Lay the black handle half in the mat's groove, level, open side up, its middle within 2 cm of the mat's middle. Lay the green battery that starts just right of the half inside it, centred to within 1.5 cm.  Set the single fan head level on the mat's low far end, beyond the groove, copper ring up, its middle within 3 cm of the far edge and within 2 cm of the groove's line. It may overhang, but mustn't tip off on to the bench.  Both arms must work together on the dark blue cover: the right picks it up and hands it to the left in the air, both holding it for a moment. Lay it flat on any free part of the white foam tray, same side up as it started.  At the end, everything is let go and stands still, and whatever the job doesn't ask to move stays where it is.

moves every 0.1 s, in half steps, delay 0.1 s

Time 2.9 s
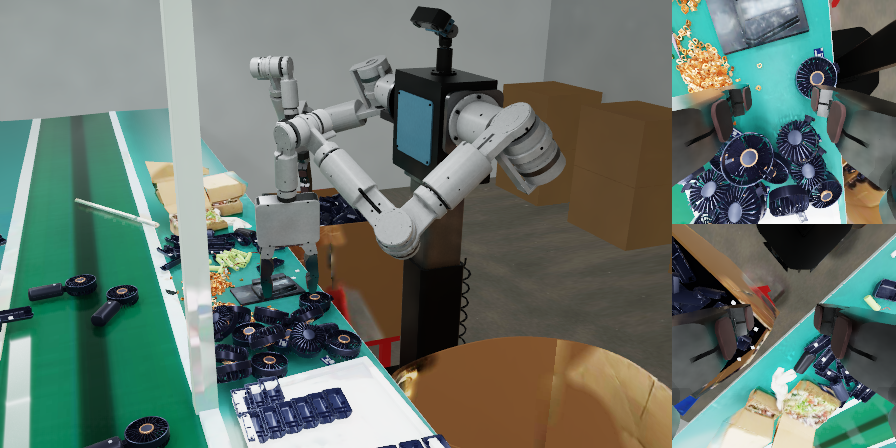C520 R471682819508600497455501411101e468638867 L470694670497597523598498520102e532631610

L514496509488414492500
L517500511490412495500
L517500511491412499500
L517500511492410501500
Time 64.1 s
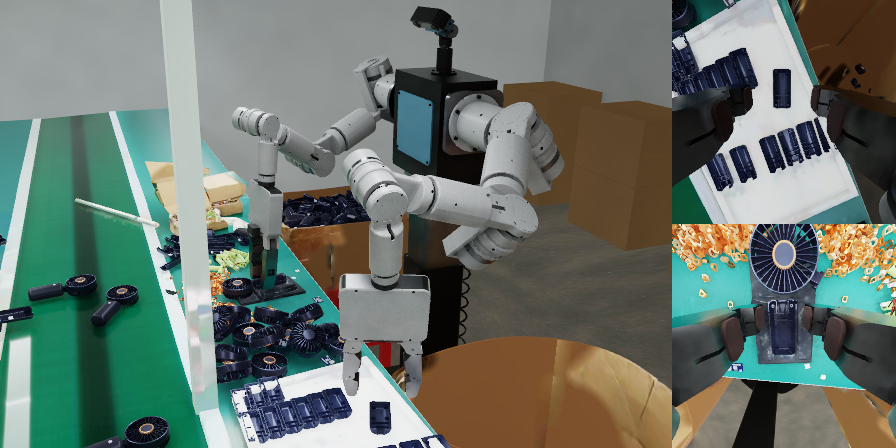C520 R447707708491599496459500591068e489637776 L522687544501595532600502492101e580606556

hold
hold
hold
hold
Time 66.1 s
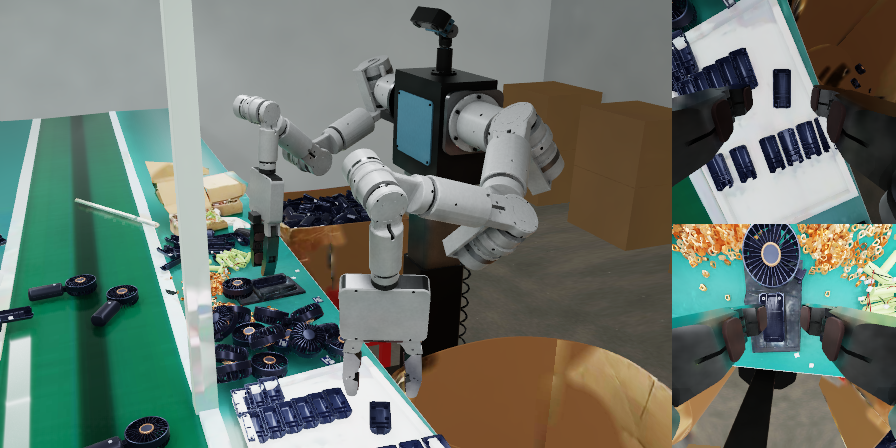C520 R448699717491600496458500591062e486638779 L522687544501595532600502492101e580606556

R499502618
R498502621501498497493
R500504620501498497495
R498508617
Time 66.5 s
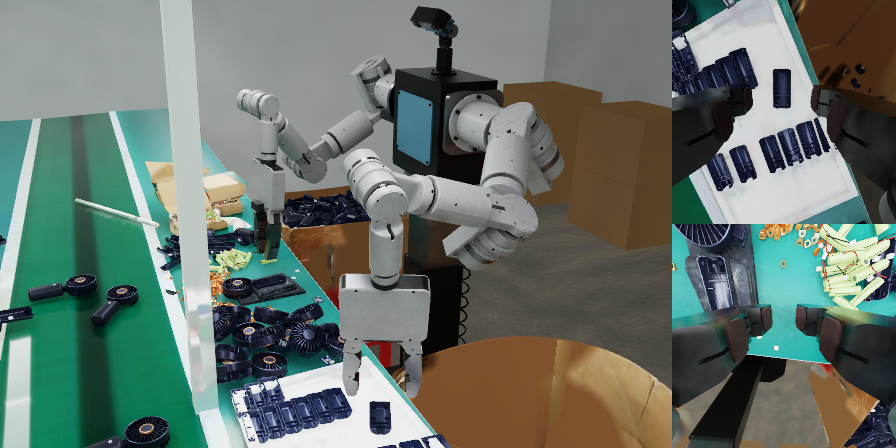C520 R448700743494600497456500590049e482648794 L522687544501595532600502492101e580606556

R499512612499498498496
R498532572502500499494
R498550529
R503538507499500498505
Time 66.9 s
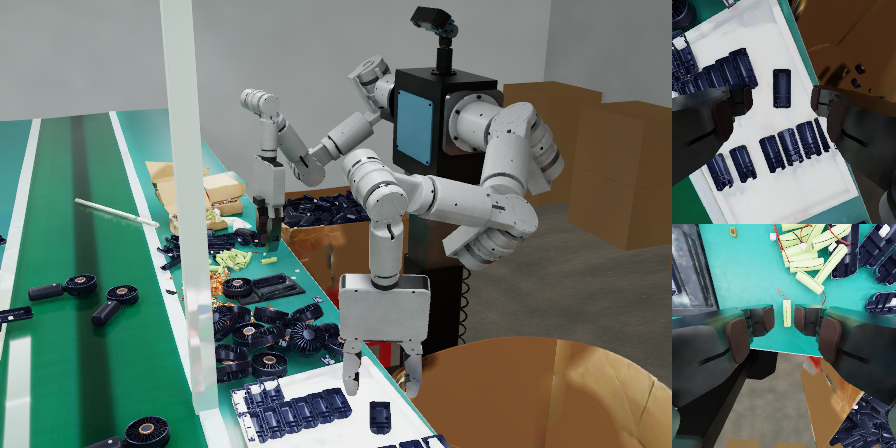C520 R448704761494600498456500590042e481655808 L522687544501595532600502492101e580606556

R503520501499500498505
R501510502
hold
hold
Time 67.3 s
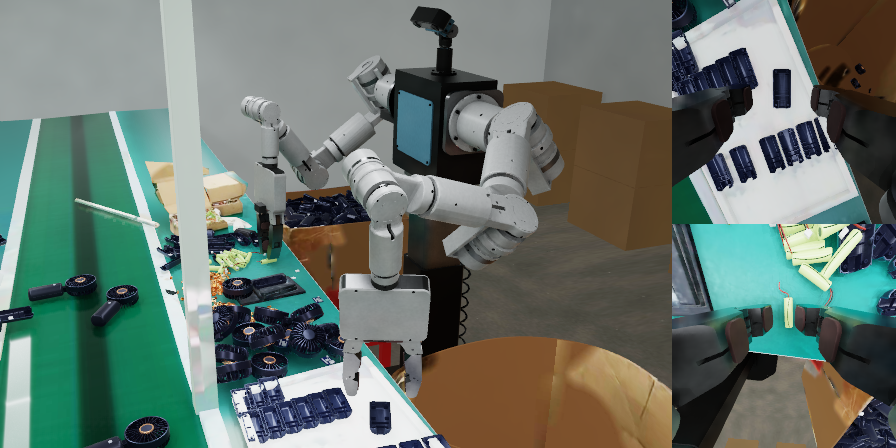C520 R448708761495600497456500590043e484658810 L522687544501595532600502492101e580606556

hold
R500500500500498500505
hold
hold
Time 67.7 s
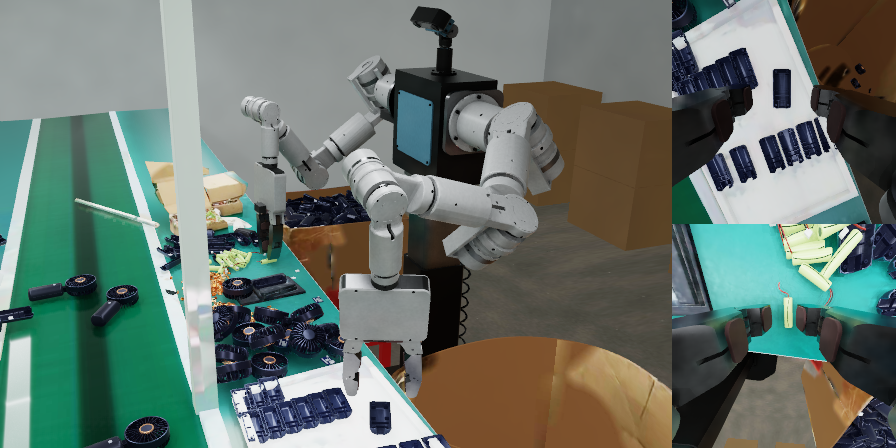C520 R448708761495600497456500590046e484658810 L522687544501595532600502492101e580606556

hold
hold
R500500500500500500505
hold
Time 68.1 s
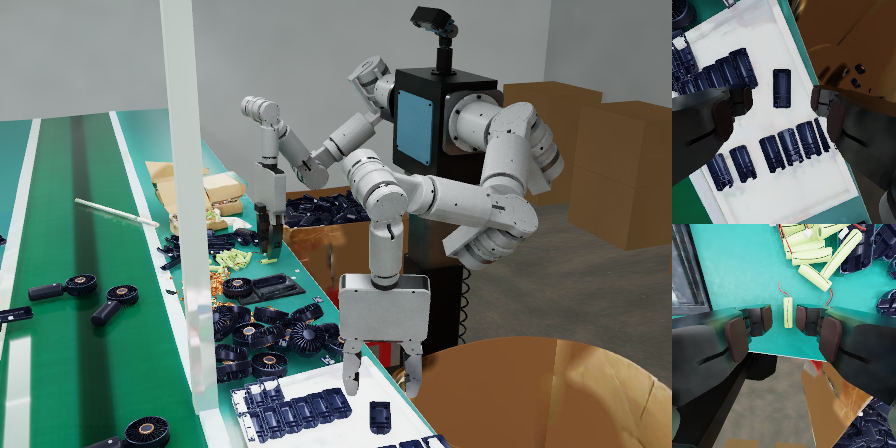C520 R448708761495600497456500590047e484658810 L522687544501595532600502492101e580606556

hold
hold
hold
R500500500500500500505
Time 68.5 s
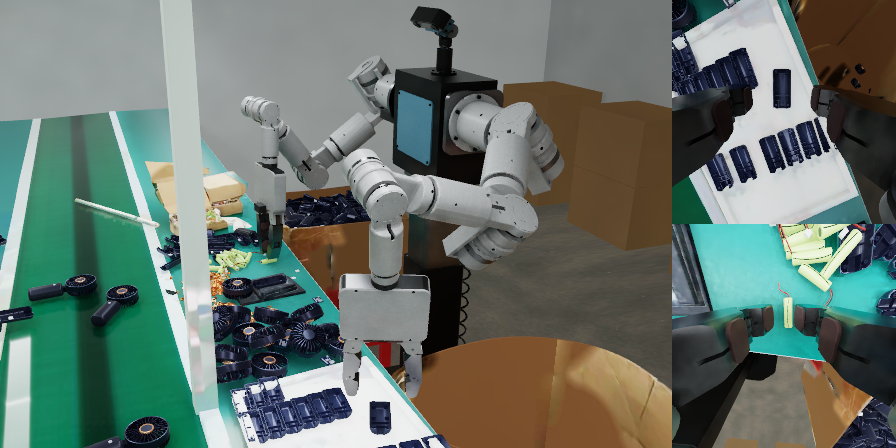C520 R448708761495600497456500590043e484658810 L522687544501595532600502492101e580606556

hold
hold
hold
hold
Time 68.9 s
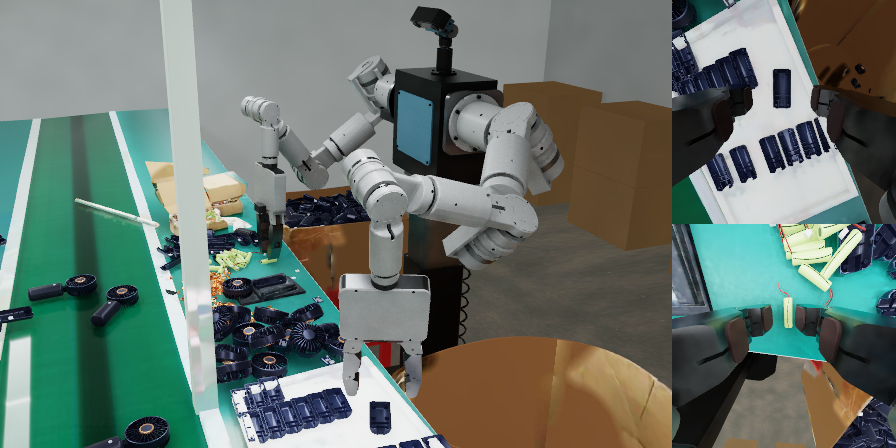C520 R448708761495600497456500590044e484658810 L522687544501595532600502492101e580606556

hold
hold
hold
hold
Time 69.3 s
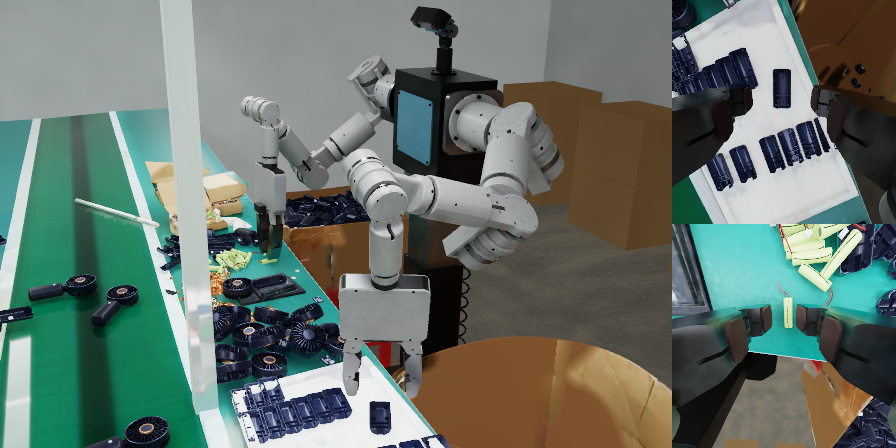C520 R448708761495600497456500590047e484658810 L522687544501595532600502492101e580606556

hold
hold
hold
R500500500500500500505
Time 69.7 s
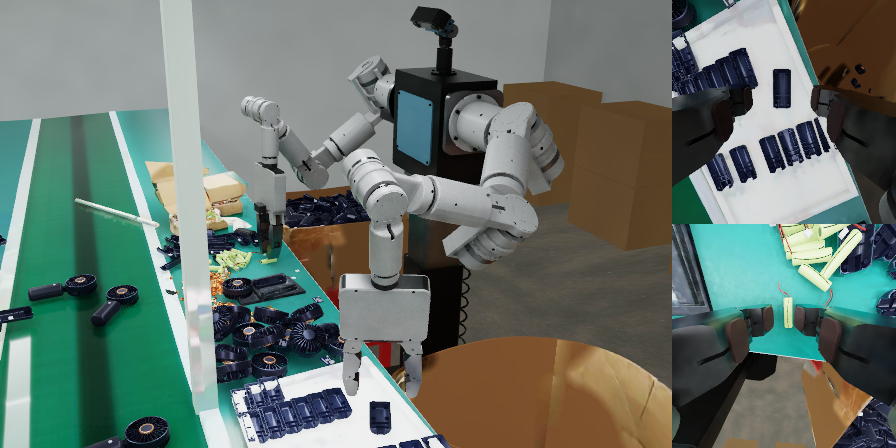C520 R448708761495600497456500590043e484658810 L522687544501595532600502492101e580606556

hold
hold
hold
hold
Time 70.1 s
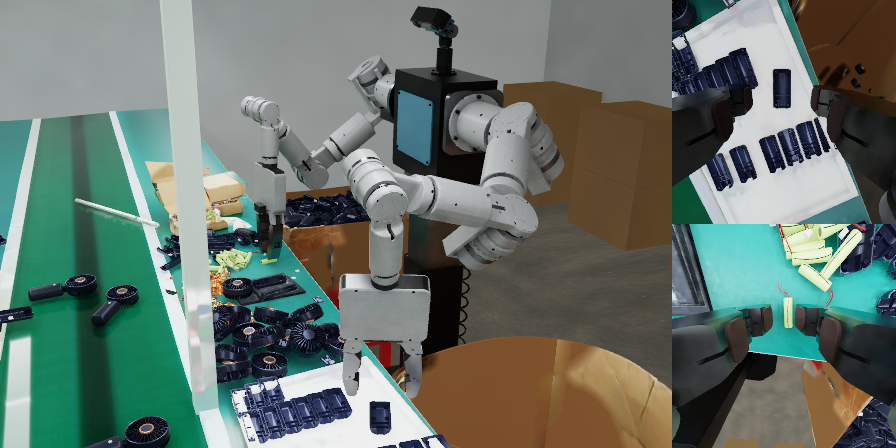C520 R448708761495600497456500590044e484658810 L522687544501595532600502492101e580606556

hold
hold
hold
hold
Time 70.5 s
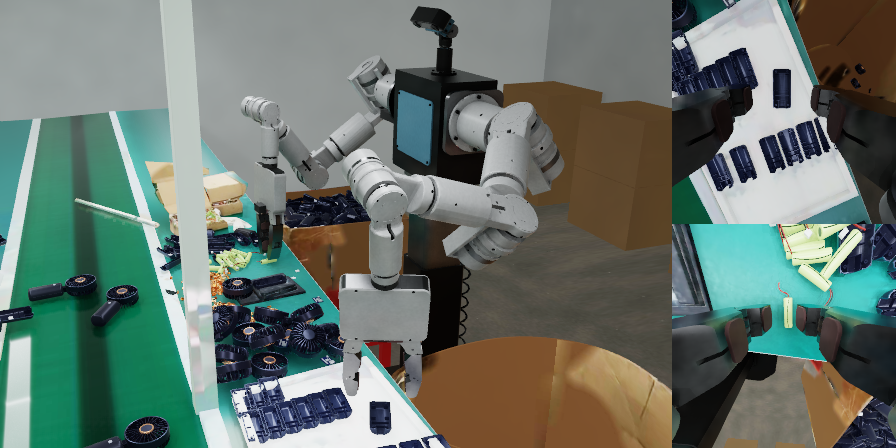C520 R448708761495600497456500590047e484658810 L522687544501595532600502492101e580606556

hold
hold
hold
hold
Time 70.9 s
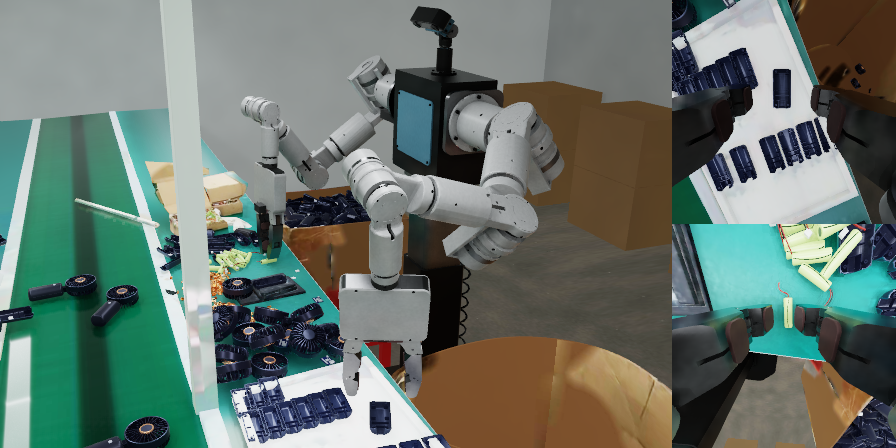C520 R448708761495600497456500590044e484658810 L522687544501595532600502492101e580606556

hold
hold
hold
hold
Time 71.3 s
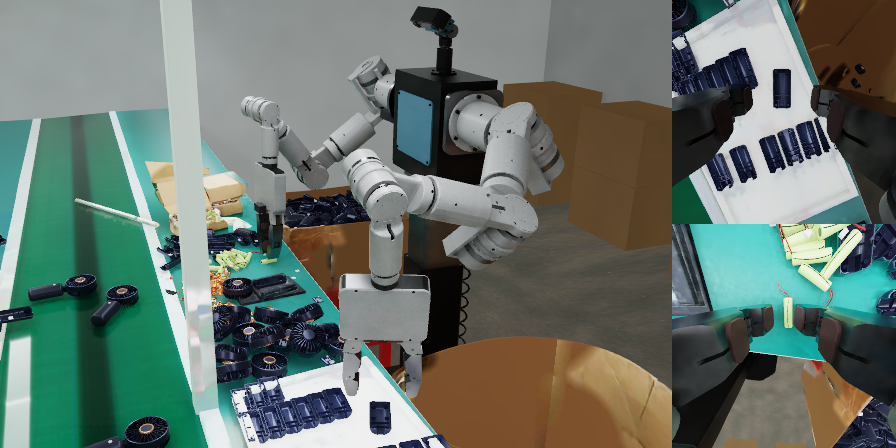C520 R448708761495600497456500590042e484658810 L522687544501595532600502492101e580606556

R500498500500500500505
R496516506500496500500
R492534512499492503500
R496528512
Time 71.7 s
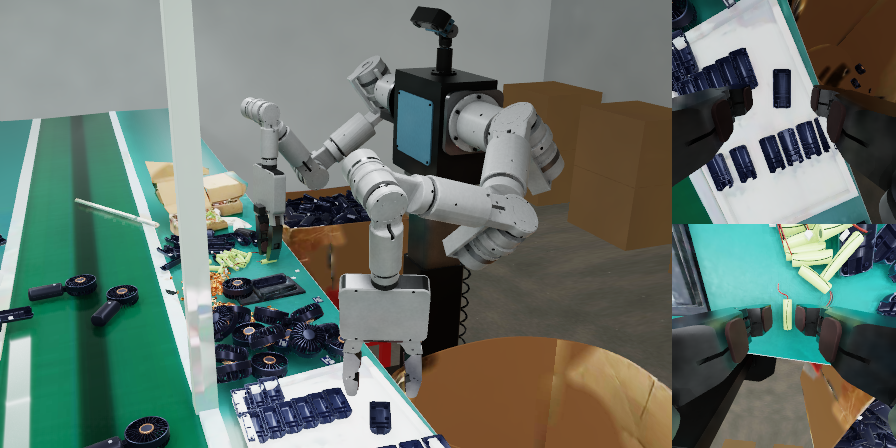C520 R447711762494600497454500589044e484659811 L522687544501595532600502492101e580606556

R502518506
R500510500502498499493
R500504500502498499491
R500502500500500500496
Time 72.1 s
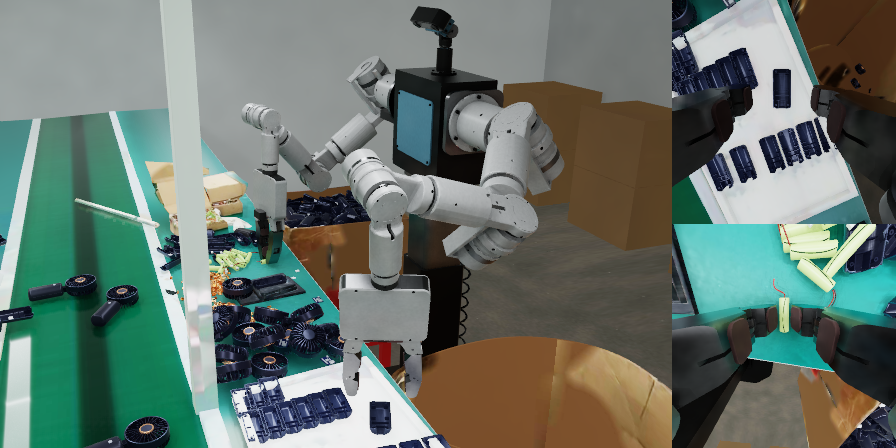C520 R447714763494600497452500588033e486661814 L522687544501595532600502492101e580606556

R500504500500500500491
R501504502500500500496
R501504502500500500494
R500502500500500500505
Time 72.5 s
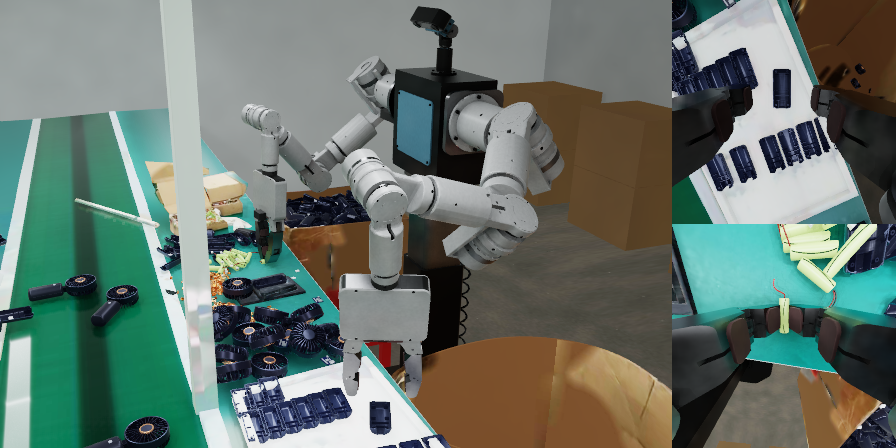C520 R447715763494600497452500588019e486661814 L522687544501595532600502492101e580606556

hold
hold
hold
hold
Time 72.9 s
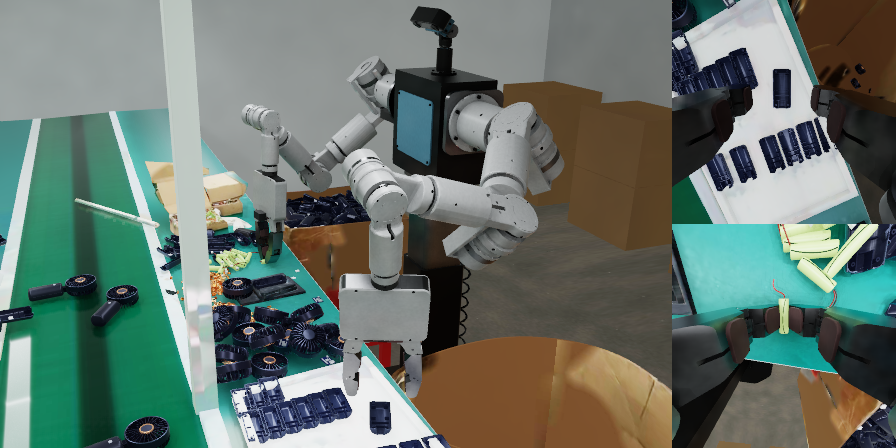C520 R447715763494600497452500588018e486661814 L522687544501595532600502492101e580606556

hold
R500474500
R500446500
R500436478
R502436461
R506460427498502501500
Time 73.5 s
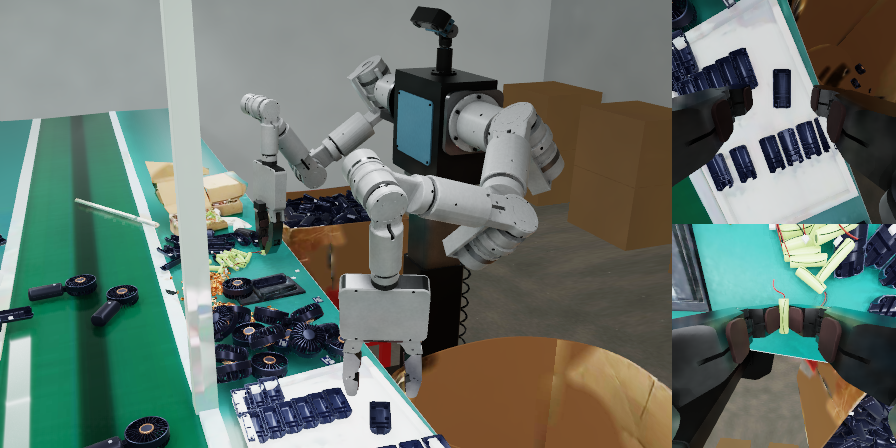C520 R447705761494600498452499588018e482656809 L522687544501595532600502492101e580606556

R509486398
R517494388500502500500
R517496388
R516498386500502500500
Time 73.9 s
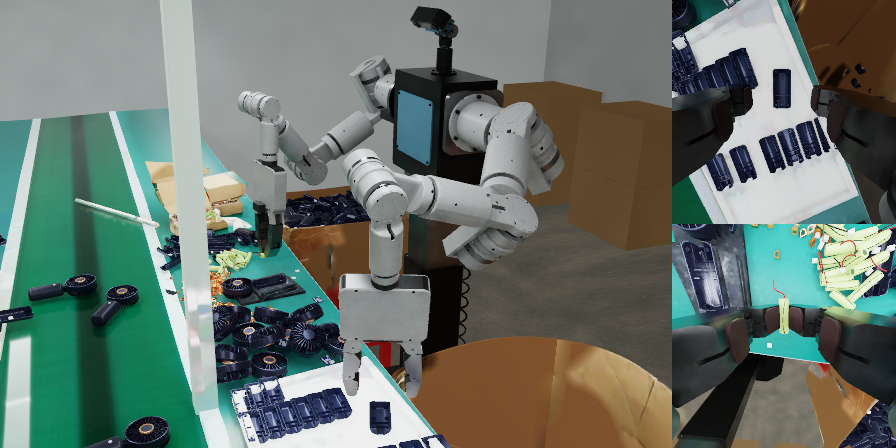C520 R449702740494600497454500589018e483649794 L522687544501595532600502492101e580606556

R518498388
R518500398500502500500
R513500407
R511506440
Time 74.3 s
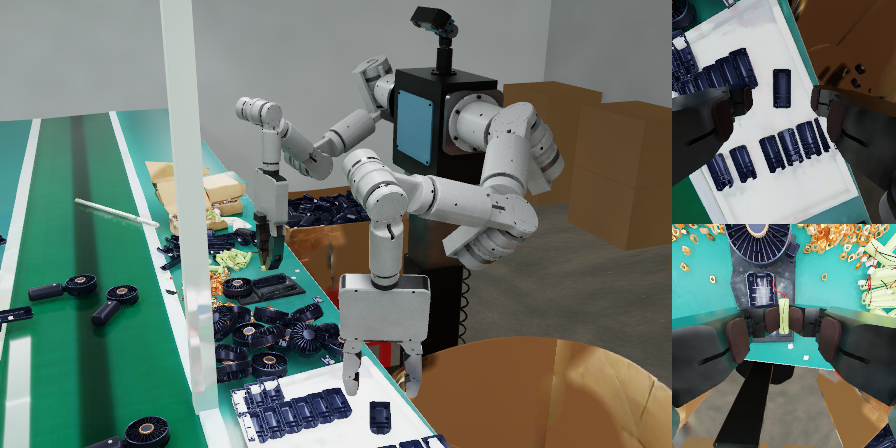C520 R452702718494600497457500590018e487641780 L522687544501595532600502492101e580606556

R505512470
R504508488e496496500
Re491496504
hold
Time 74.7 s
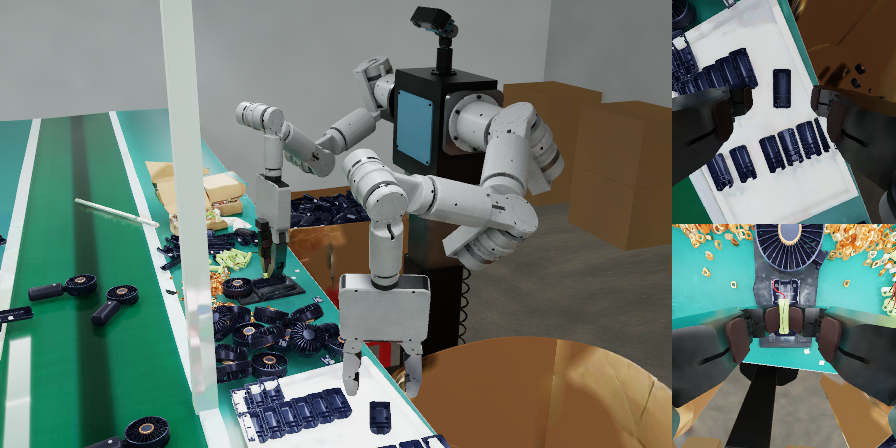C520 R454703710494600497456500590018e489637776 L522687544501595532600502492101e580606556

hold
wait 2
R499510503500502500500
R497518503
R496510501500502500517
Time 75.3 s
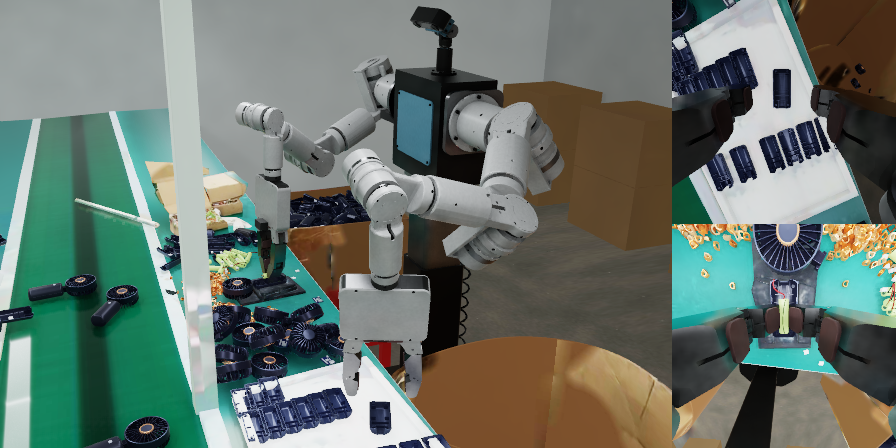C520 R453704710494600497456500590018e488637776 L522687544501595532600502492101e580606556

R498502501500502500517
hold
R500502500500500500507
R500500500
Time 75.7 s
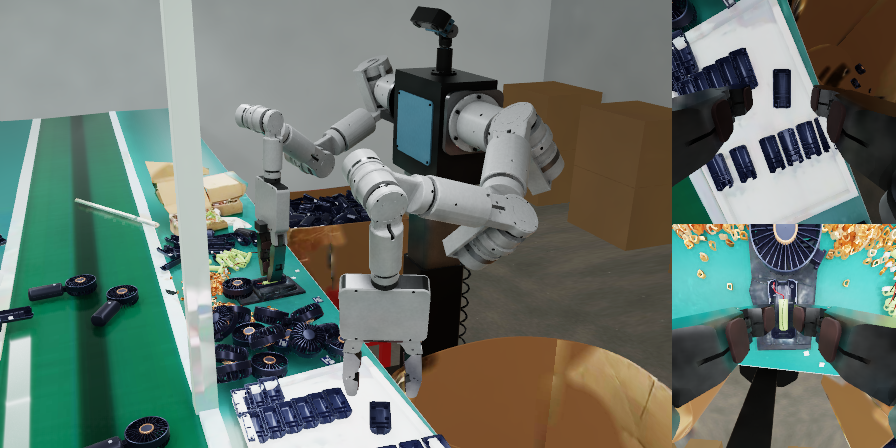C520 R453705711494600497457500590036e488638777 L522687544501595532600502492101e580606556

hold
hold
R500500500500500500507
hold
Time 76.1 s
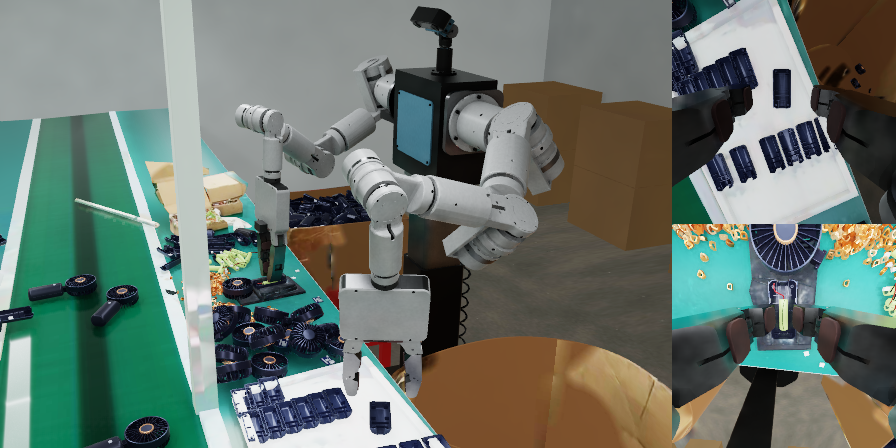C520 R453705711494600497457500590034e488638777 L522687544501595532600502492101e580606556

hold
R502500499499500498507
hold
hold
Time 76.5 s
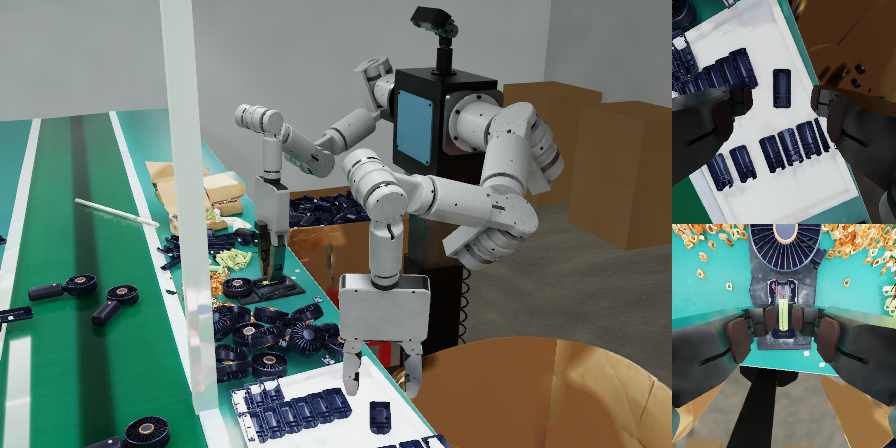C520 R453705711494600497457500590032e488638777 L522687544501595532600502492101e580606556

hold
R500502500500500500507
hold
hold
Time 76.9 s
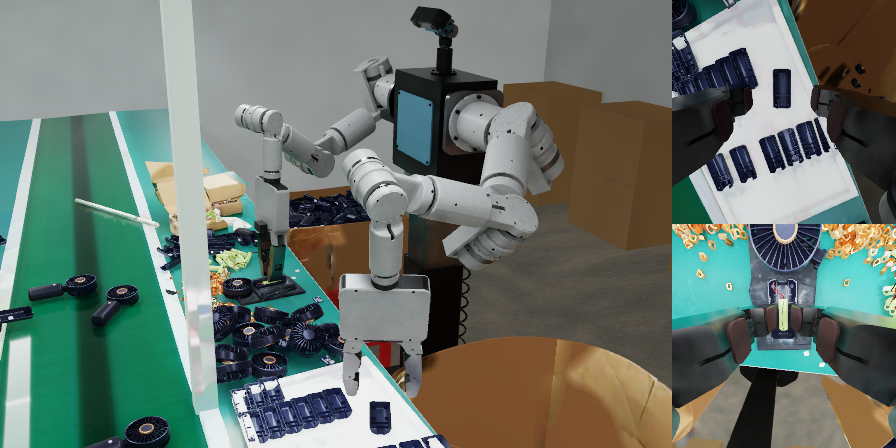C520 R453705711494600497457500590029e488638777 L522687544501595532600502492101e580606556

R500500500500500500507
hold
hold
hold
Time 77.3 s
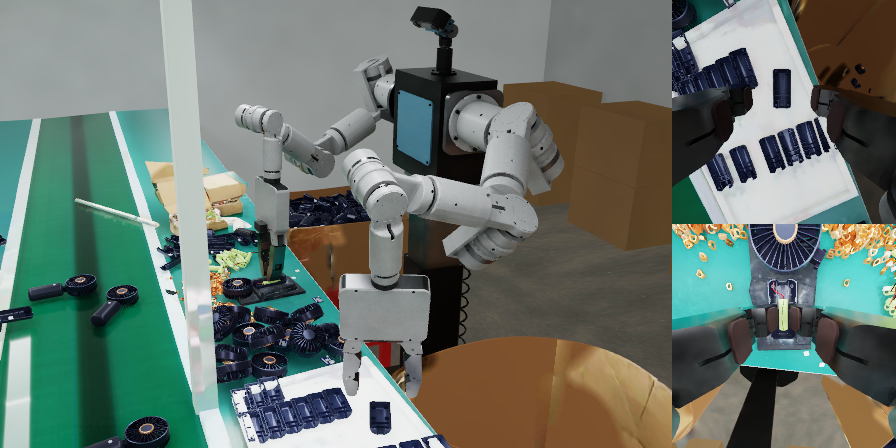C520 R453705711494600497457500590028e488638777 L522687544501595532600502492101e580606556

R500500500500500500507
hold
hold
R500500500500500500508
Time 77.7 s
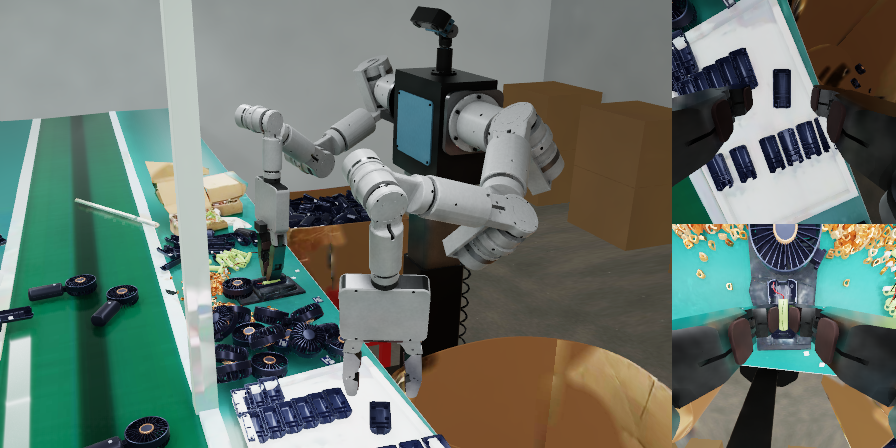C520 R453705711494600497457500590031e488638777 L522687544501595532600502492101e580606556

hold
hold
hold
R500500500500500500507
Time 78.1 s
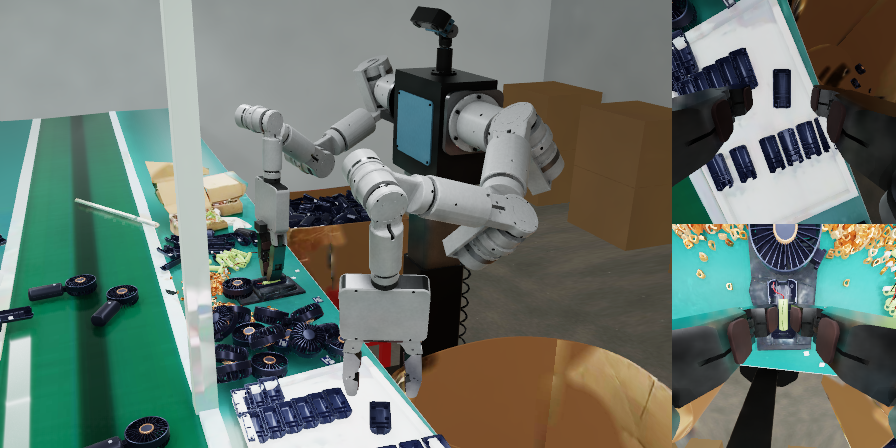C520 R453705711494600497457500590033e488638777 L522687544501595532600502492101e580606556

hold
hold
R500500500500500500507
hold
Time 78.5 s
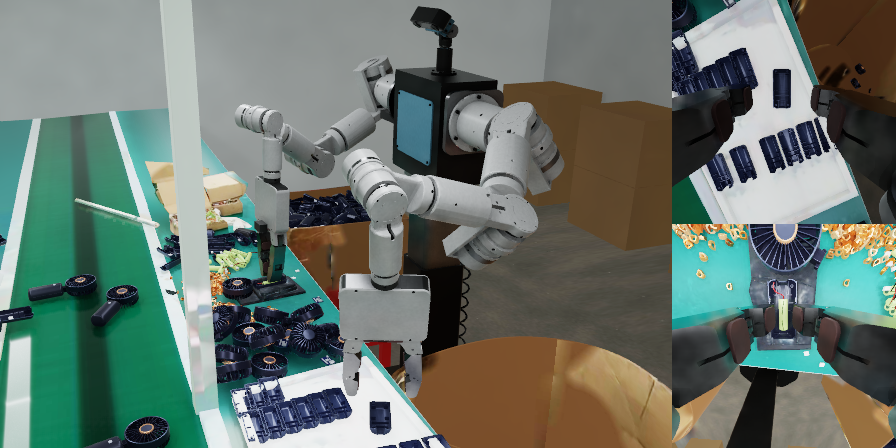C520 R453705711494600497457500590036e488638777 L522687544501595532600502492101e580606556

hold
hold
R500498500500500500507
hold
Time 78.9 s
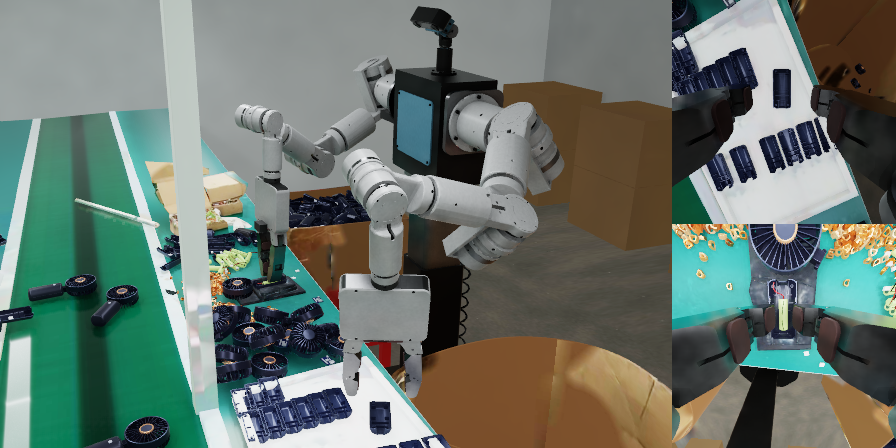C520 R453705711494600497457500590035e488638777 L522687544501595532600502492101e580606556

hold
R500500500500500500507
hold
hold
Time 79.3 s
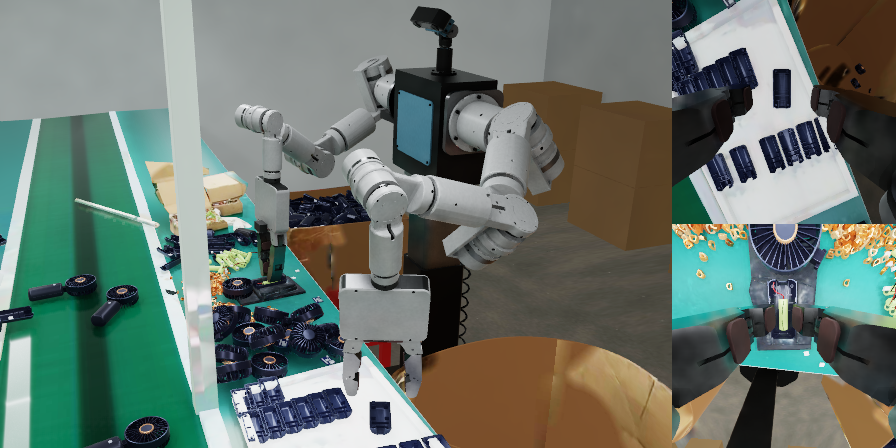C520 R453705711494600497457500590032e488638777 L522687544501595532600502492101e580606556

hold
R500500500500500500507
hold
hold
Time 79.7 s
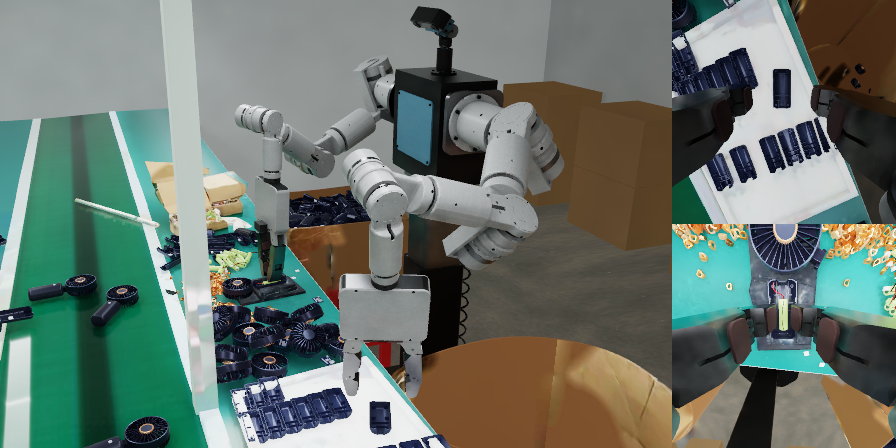C520 R453705711494600497457500590029e488638777 L522687544501595532600502492101e580606556

R500500500500500500507
hold
hold
R500500500500500500505
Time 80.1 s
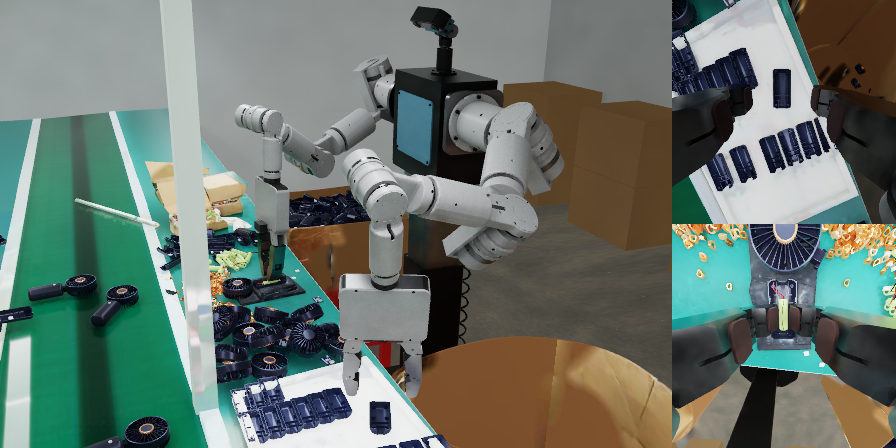C520 R453705711494600497457500590029e488638777 L522687544501595532600502492101e580606556

R500500500500500500506
hold
hold
R500500500500500500508
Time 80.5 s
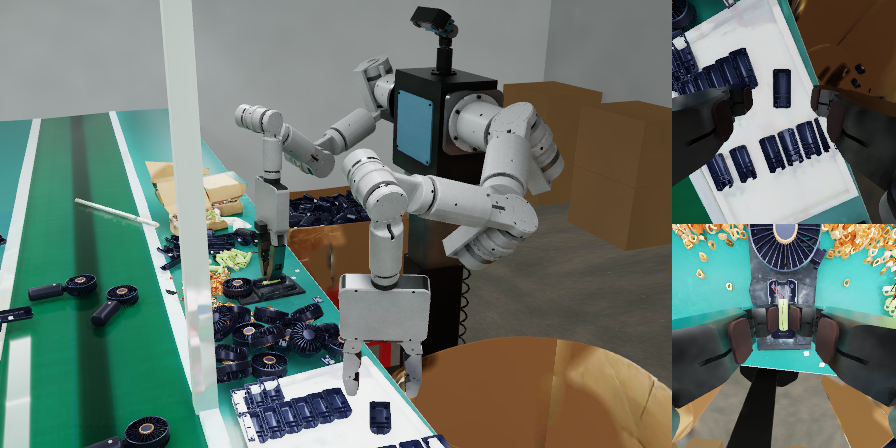C520 R453705711494600497457500590032e488638777 L522687544501595532600502492101e580606556

hold
hold
R500500500500500500505
hold
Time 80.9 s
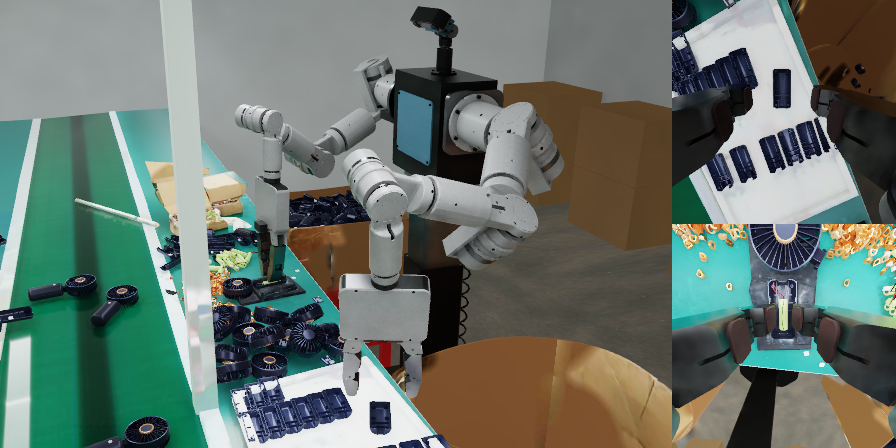C520 R453705711494600497457500590036e488638777 L522687544501595532600502492101e580606556

hold
hold
R500500500500500500508
hold
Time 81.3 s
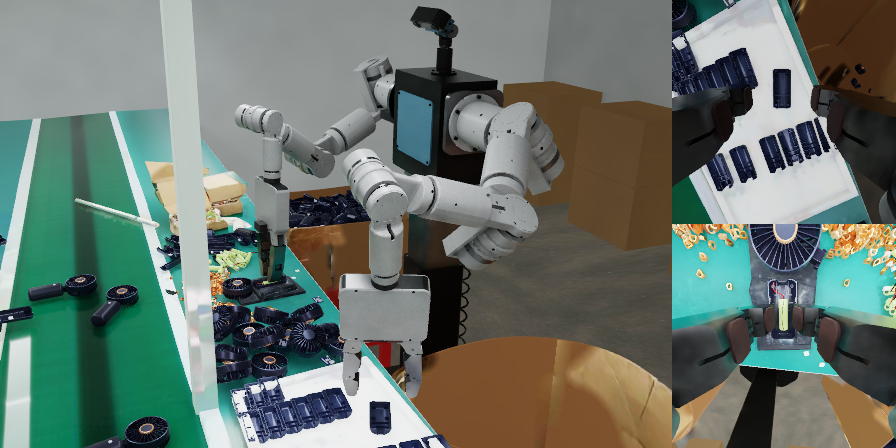C520 R453705711494600497457500590036e488638777 L522687544501595532600502492101e580606556

hold
R500500500500500500505
R500500500500500500505
hold
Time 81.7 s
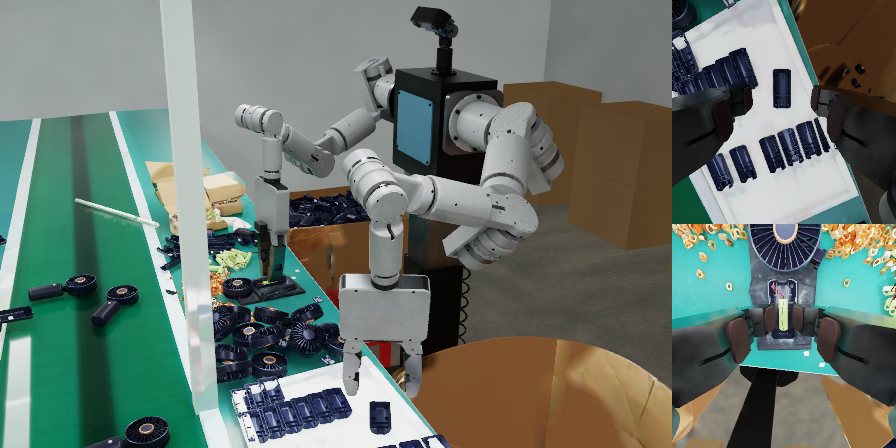C520 R453705711494600497457500590034e488638777 L522687544501595532600502492101e580606556

hold
R500500500500500500508
hold
hold
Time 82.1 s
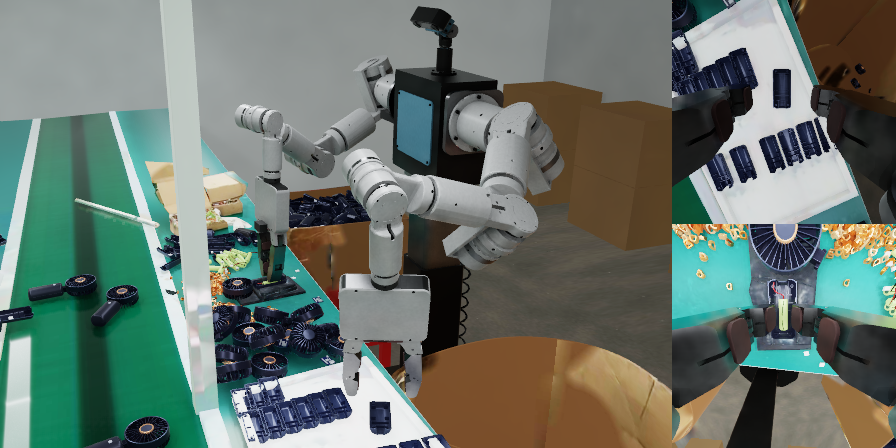C520 R453705711494600497457500590031e488638777 L522687544501595532600502492101e580606556

hold
hold
hold
hold
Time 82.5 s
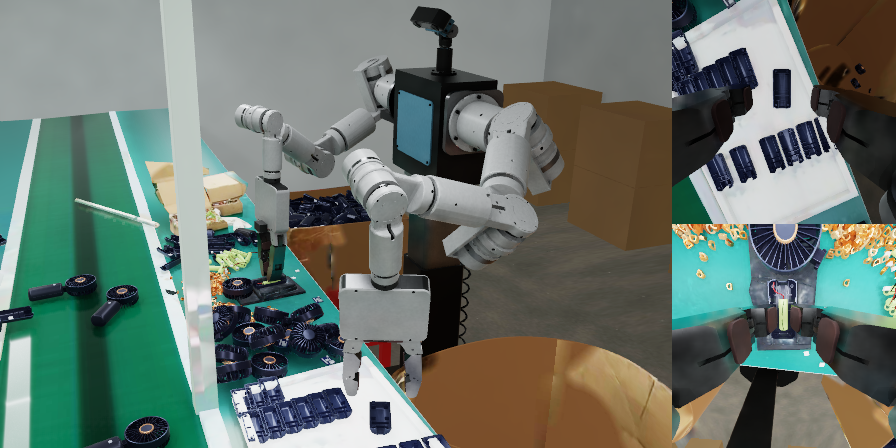C520 R453705711494600497457500590029e488638777 L522687544501595532600502492101e580606556

R500500500500500500507
hold
hold
R500500500500500500505
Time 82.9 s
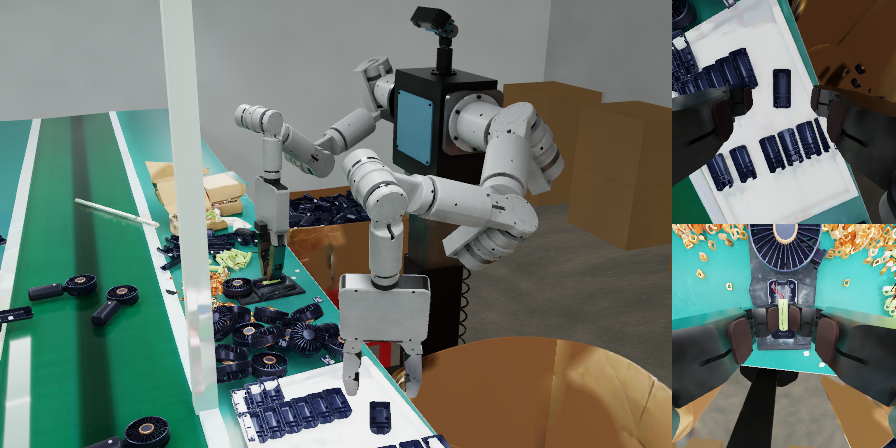C520 R453705711494600497457500590030e488638777 L522687544501595532600502492101e580606556

R500500500500500500505
hold
hold
R500500500500500500508
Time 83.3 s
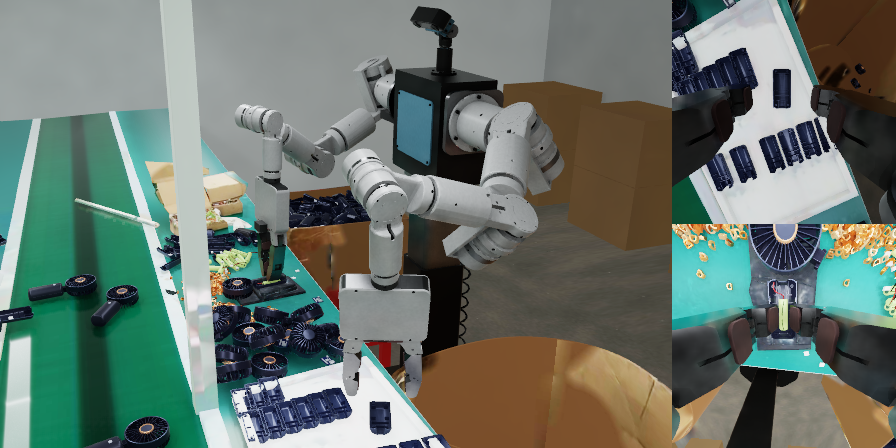C520 R453705711494600497457500590032e488638777 L522687544501595532600502492101e580606556

hold
hold
R500500500500500500505
R500500500500500500505
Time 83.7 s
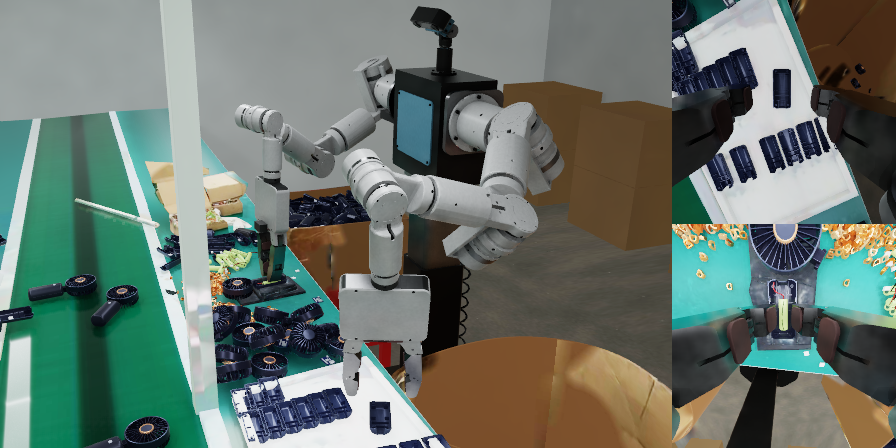C520 R453705711494600497457500590035e488638777 L522687544501595532600502492101e580606556

hold
hold
R500500500500500500508
hold
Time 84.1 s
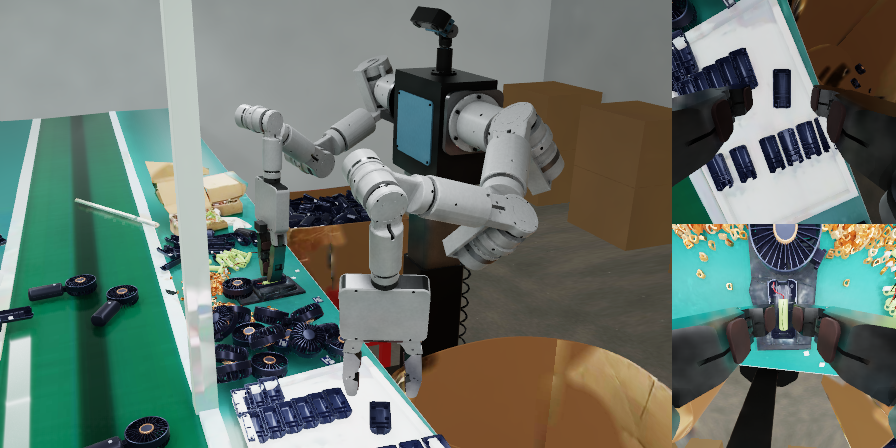C520 R453705711494600497457500590036e488638777 L522687544501595532600502492101e580606556

hold
R500500500500500500505
R500500500500500500505
hold
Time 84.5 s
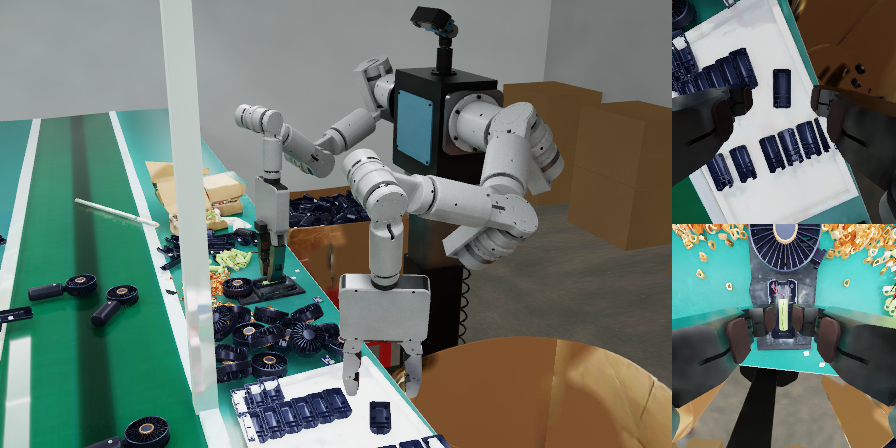C520 R453705711494600497457500590033e488638777 L522687544501595532600502492101e580606556

hold
R500500500500500500508
hold
hold
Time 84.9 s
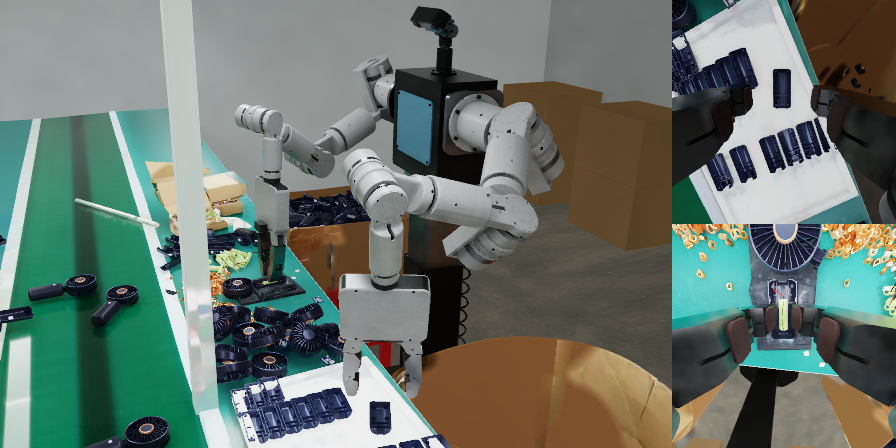C520 R453705711494600497457500590031e488638777 L522687544501595532600502492101e580606556

R500500500500500500505
R500500500500500500505
hold
hold
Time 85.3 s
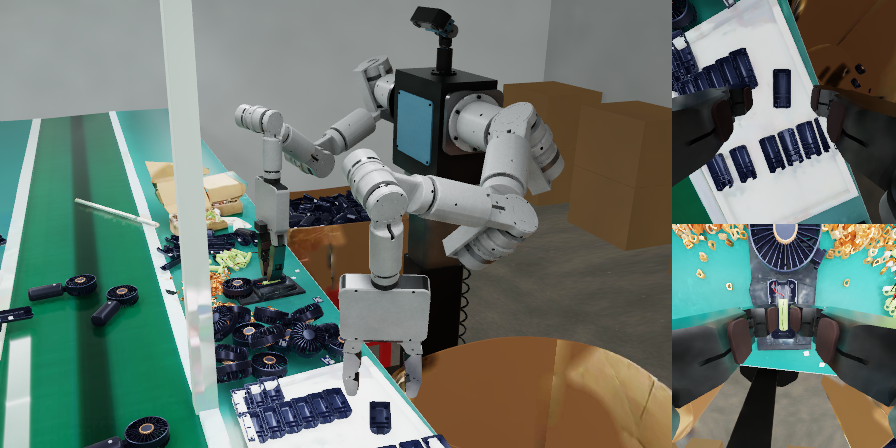C520 R453705711494600497457500590028e488638777 L522687544501595532600502492101e580606556

R501476502500500500508
R502454506
R499444520500500500507
R498442533500500500512
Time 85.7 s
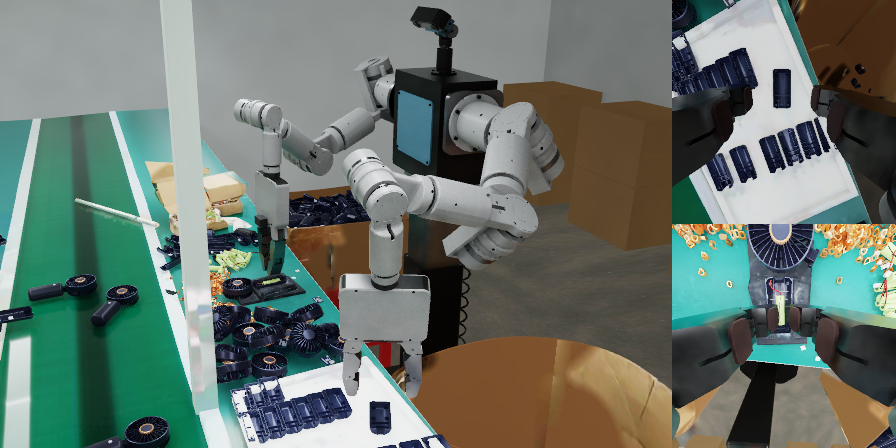C520 R454700713495600498457500591033e487636777 L522687544501595532600502492101e580606556

R490458557499500503521
R486474579499500503523
R483482588500500500526
R482486593500500500522
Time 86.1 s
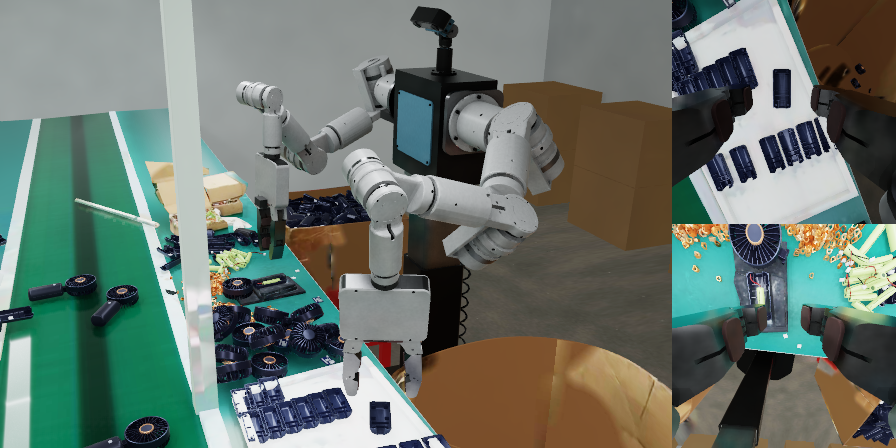C520 R452691726494600498457500590068e482637782 L522687544501595532600502492101e580606556

R483490584500502500522
R485492572500502500515
R491492549500500500510
R495496530500500500505
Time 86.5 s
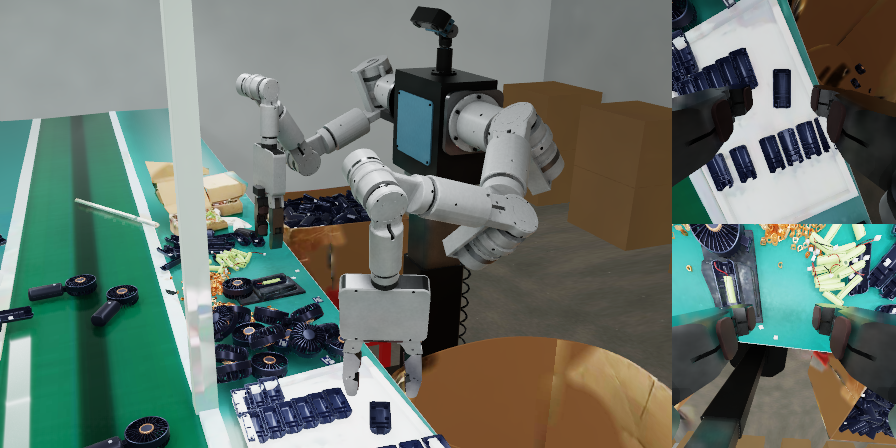C520 R449688743494600498458500591098e477641792 L522687544501595532600502492101e580606556

R497498514
R497500503
hold
hold
